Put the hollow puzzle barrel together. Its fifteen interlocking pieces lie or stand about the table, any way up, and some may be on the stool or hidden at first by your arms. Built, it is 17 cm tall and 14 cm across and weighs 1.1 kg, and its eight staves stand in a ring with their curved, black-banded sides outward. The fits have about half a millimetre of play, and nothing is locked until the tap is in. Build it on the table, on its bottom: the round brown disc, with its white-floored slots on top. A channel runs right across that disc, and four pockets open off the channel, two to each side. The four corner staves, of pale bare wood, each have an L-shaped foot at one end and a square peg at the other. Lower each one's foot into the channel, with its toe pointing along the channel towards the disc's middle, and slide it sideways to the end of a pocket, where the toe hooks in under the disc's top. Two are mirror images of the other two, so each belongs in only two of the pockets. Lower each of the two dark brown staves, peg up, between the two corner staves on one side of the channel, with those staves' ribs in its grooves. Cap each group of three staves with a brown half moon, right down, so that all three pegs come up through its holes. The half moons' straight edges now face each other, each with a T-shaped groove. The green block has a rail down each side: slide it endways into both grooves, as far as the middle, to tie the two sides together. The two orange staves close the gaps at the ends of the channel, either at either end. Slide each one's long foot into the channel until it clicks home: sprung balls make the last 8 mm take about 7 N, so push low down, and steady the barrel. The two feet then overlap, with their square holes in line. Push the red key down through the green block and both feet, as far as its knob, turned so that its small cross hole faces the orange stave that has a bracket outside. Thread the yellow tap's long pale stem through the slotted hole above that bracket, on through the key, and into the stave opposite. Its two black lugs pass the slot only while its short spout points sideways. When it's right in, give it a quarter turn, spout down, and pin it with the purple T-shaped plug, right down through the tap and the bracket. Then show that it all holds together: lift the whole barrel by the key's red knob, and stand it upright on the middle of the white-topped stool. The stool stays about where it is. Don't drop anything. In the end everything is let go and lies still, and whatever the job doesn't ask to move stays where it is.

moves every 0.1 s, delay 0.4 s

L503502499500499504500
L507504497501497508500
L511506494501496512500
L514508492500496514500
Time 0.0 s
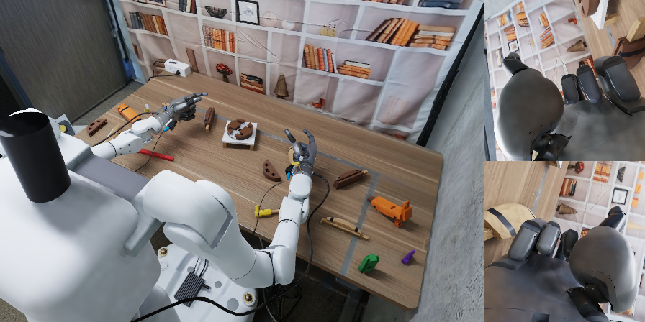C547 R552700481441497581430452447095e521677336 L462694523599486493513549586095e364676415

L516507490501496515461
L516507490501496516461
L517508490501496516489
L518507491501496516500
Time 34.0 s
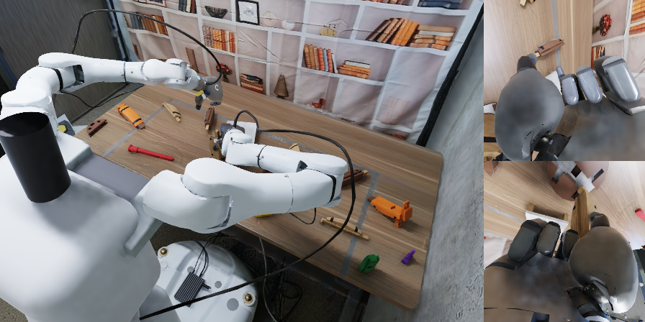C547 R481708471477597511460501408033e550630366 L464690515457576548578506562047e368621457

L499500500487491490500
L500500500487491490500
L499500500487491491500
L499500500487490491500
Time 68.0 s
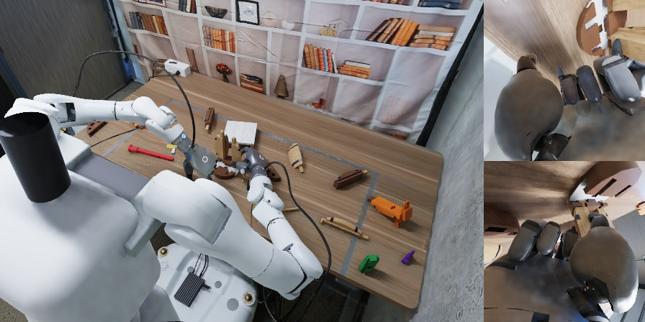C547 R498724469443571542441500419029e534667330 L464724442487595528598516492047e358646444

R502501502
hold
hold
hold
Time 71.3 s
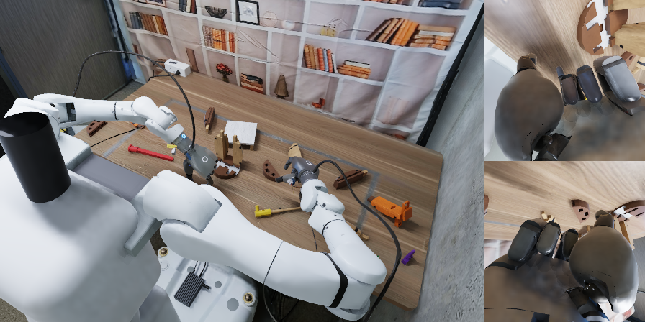C547 R542711437467590527445505416053e550628308 L464724442487595528598516492047e358646444

R529504473495499492500e489510480
R529502475497500494500
R531503476497501493500
R531505476496500492500e489515485
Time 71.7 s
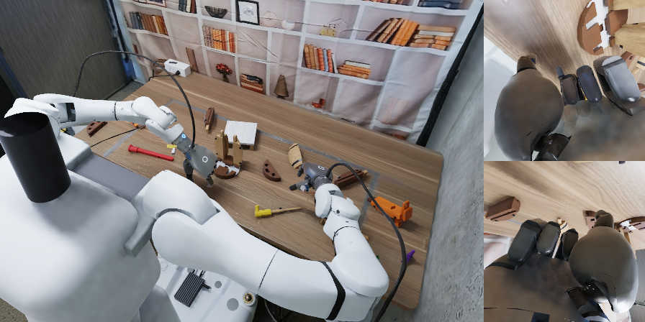C547 R554711426479595520449507414053e548626302 L464724442487595528598516492047e358646444

R529505475496499493500e489519486
R529504479498500494500
R528503482498500493500
R523506483498500494500
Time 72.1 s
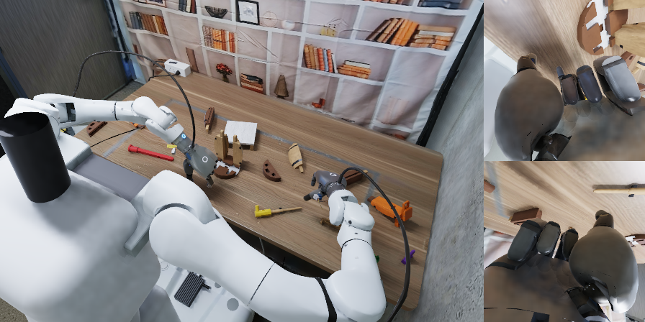C547 R564713418487598516451508413053e545629296 L464724442487595528598516492047e358646444

R517507485498500496500e493514495
R514507487498500497500e492517496
R512503493
R510502495500500498500
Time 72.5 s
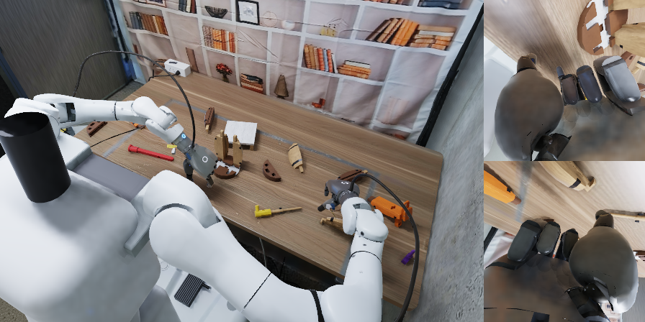C547 R576715409498599511453509412053e542634293 L464724442487595528598516492047e358646444

R508504494
R506504494499500498500e496509499
R506504494e495511499
R506502496499500499500
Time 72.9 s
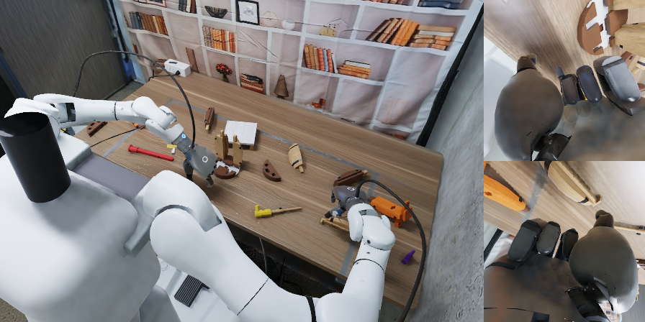C547 R581717405501600510453509412053e540637292 L464724442487595528598516492047e358646444

R507501497
R505502497
R502502498
Re497505499
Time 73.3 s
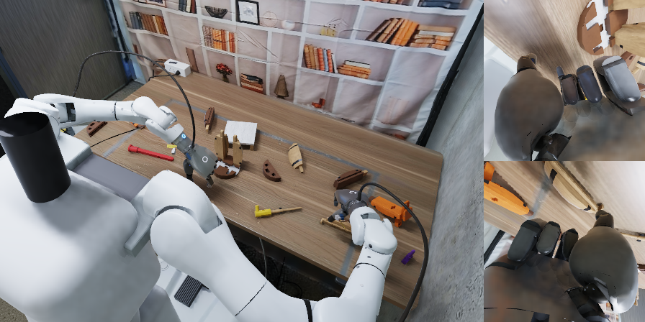C547 R583718403503600508454509412053e539639291 L464724442487595528598516492047e358646444

Re497505499
hold
hold
hold
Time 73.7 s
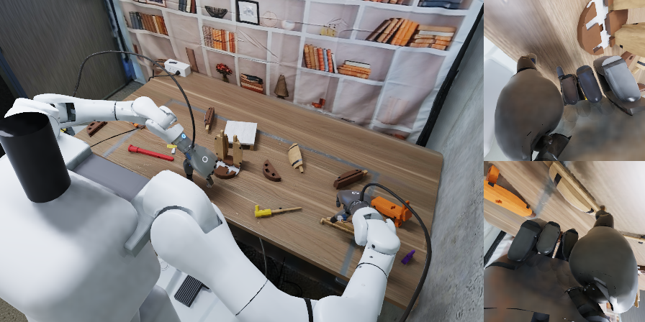C547 R584719402504600507454508412053e539639292 L464724442487595528598516492047e358646444

R501510500500500499500
R502519501
R501516501
R502514501
R502513502
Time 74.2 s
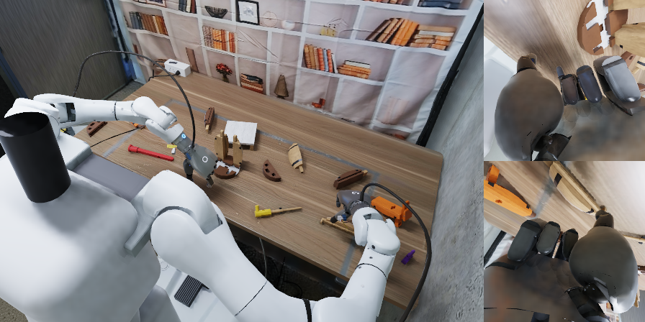C547 R584720402504600508454509412053e539640292 L464724442487595528598516492047e358646444

R501513501
R501511502
R501509502e497510503
R500508501e497509502
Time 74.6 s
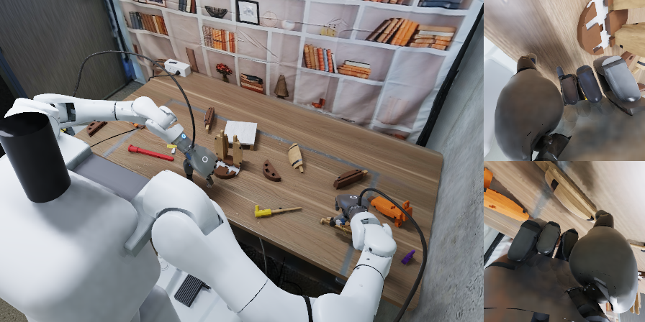C547 R585725402504600508454509412053e539642294 L464724442487595528598516492047e358646444

R500506501
R500506501
R500507501
R499507501
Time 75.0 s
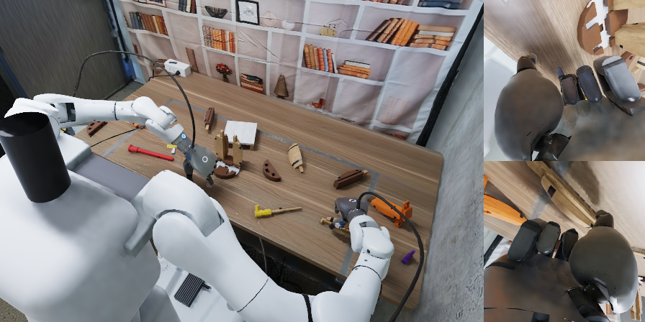C547 R585730402504600507454509412053e539645296 L464724442487595528598516492047e358646444

R499504501500501500460
R499501501500501500460
R499500501500500500472
R499502499500500500477
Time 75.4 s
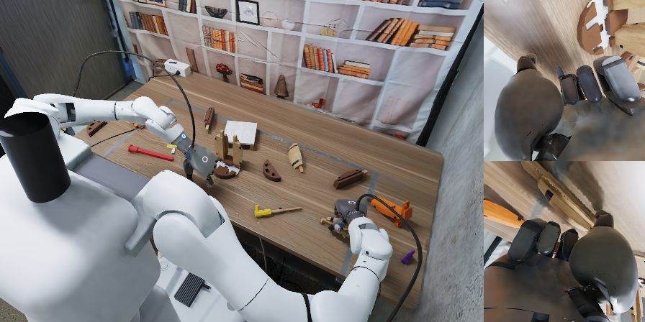C547 R585732403505600507454509412053e539646297 L464724442487595528598516492047e358646444

R499502500500500500477
R499502500500500500477
hold
R499502499
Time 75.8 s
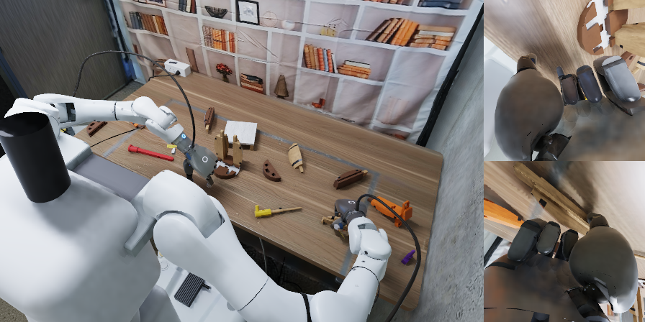C547 R586732403505600508453509412026e539646297 L464724442487595528598516492047e358646444

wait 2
R499488499 L490500500499499500500
R499475499 L481499500498497500500
R492467500501498497490 L475500502497496499500
R484465500503496494490 L474499502496496499500
R481473497503495494490 L478500502496496500500
R477479496503495493490 L480499502496496499500
R473480498503494491490 L479499503496495498500
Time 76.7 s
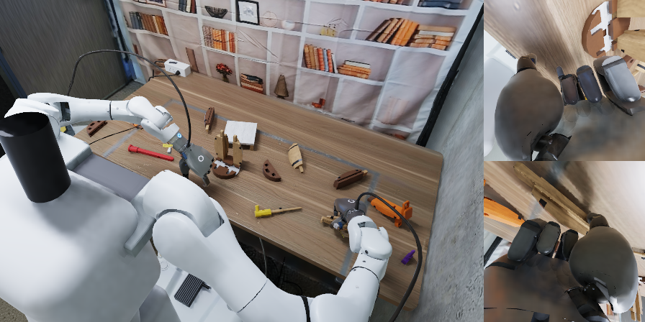C547 R584726403506600508454509412026e537644293 L459724442487596525599515495047e352644442

R468480499504492491490 L476499505496494499500
R468480501504492491490 L478499506495493498500
R468481503504492490490 L479498507494493498500
R472483504504493491490 L481499507495493499500
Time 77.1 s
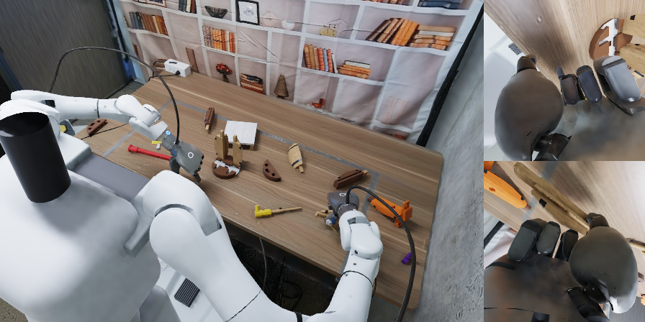C547 R574718401516598511463516409026e533642284 L450724443488597519599513500047e344639439

R471485506504493491490 L487498510495493498500
R469485508505492489490 L493497512493492497500
R473487507504492492490 L495498512495493498500e496502495
R472489509504492492490 L497498513496493498500e498504496
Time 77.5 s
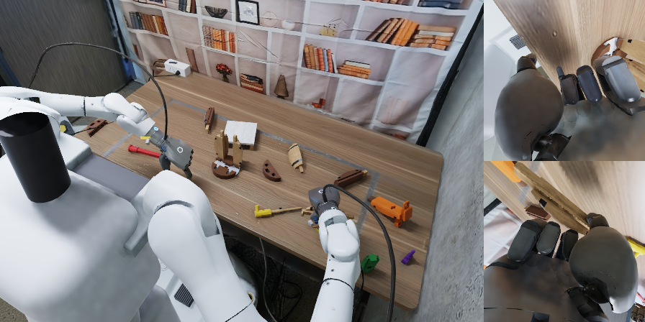C547 R562712401527595518476525406026e526642277 L442723445489599510599510508047e338634435

R470489512504491488490 L500497512494492497500
R473491510504493492490 L500499511495494498500
R473493511504493493490 L502498513495494498500
R472492514504492489490 L506495515494492496500
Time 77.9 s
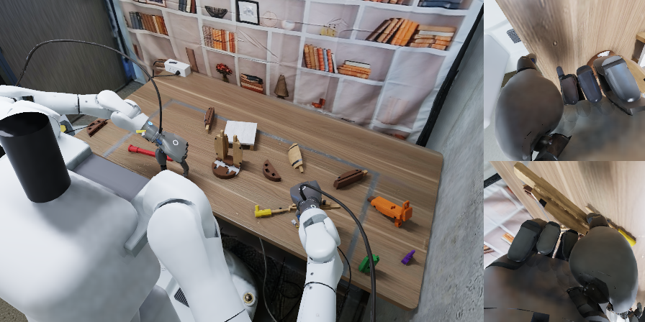C547 R553709403536590525488531406026e522642273 L440721449492600502598507517047e336633434

R474493513503493492490 L505496513496494497500
R474494514504492493490 L506497515496493497500
R473494517505491489490 L509494518494492496500
R476494515504493492490 L506496515496494497500e504510499
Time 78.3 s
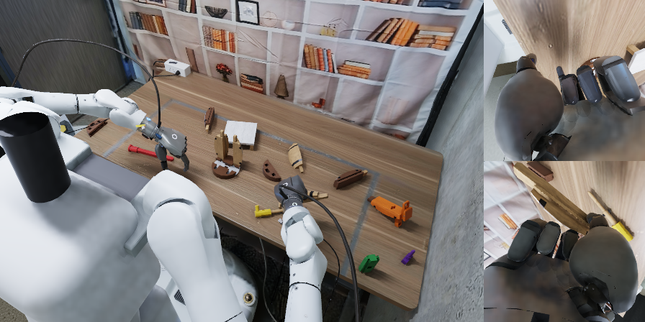C547 R543706407546582533503536407026e520642272 L441720454496600493596505526047e336633433

R475494516503492492490 L507496516496494497500e504511499
R473493519504491489490 L510495517494492496500
R477494515504493492490 L507498514496493497500
R476495515504493492490 L509497516496493497500
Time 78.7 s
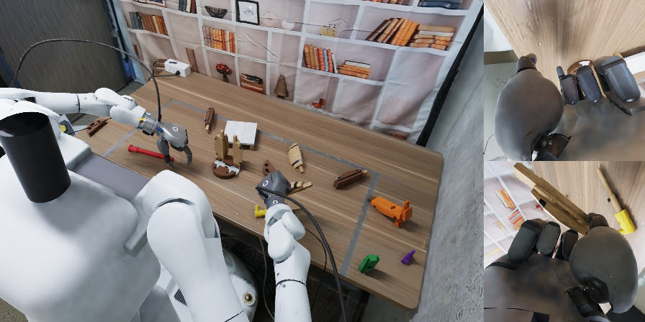C547 R531705413552574543519539410026e520644273 L443718461502599487593503537047e337635434

R473494519504491489490 L513495520495492496500
R477494516503492493490 L510497518497494497500
R478495517504492492490 L513496519496493497500
R475495521505491488490 L518494522495491496500
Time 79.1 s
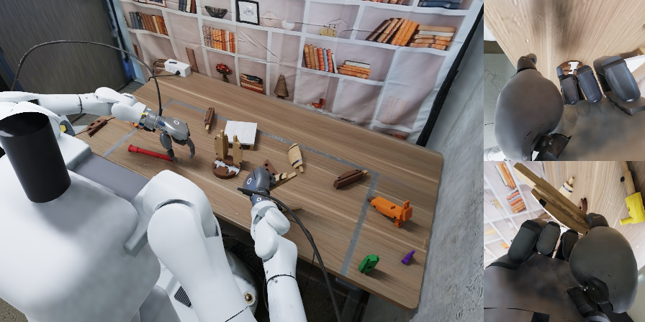C547 R523704418557564552534539414026e522646276 L446717467509598480589501546047e339638434

R478496516503493492490 L514496518497494497500
R478496517503493493490 L516497517497494497500e512513502
R475496522504491489490 L522495521495492496500e517516504
R479497518503493492490 L519495517496494496500
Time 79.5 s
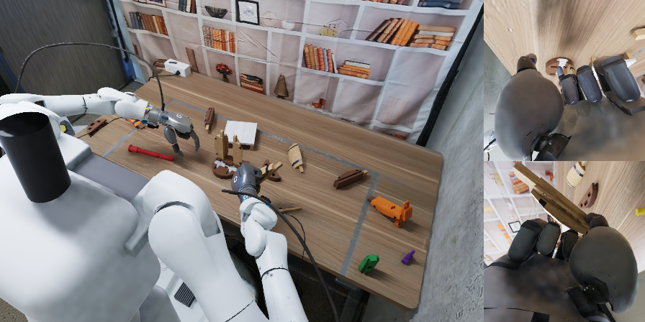C547 R514703424559554560547538420026e525648281 L450716474515596476584501554047e341641436

R481498519504493492490 L520497517497495497500
R478499524505491489490 L526496520497494497500
R481500519503493492490 L522496515497495497500
R482500522503493492490 L522496514497495497500
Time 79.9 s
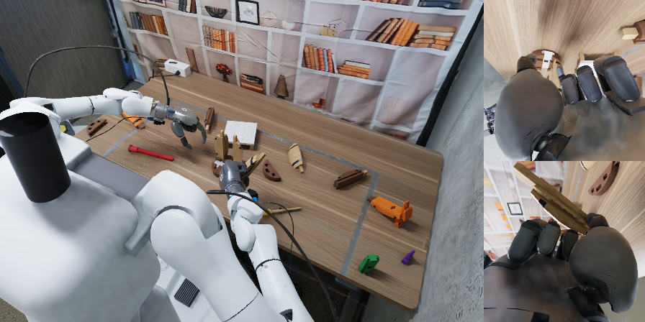C547 R503703431558543569561534428026e528654288 L457714482522593472578500563047e347646437

R481502527504492489490 L525497517497495498500
R483502523503493491490 L523497513498496498500
R484503525503493492490 L522496512499496498500
R483505529504492490490 L522497513498496498500
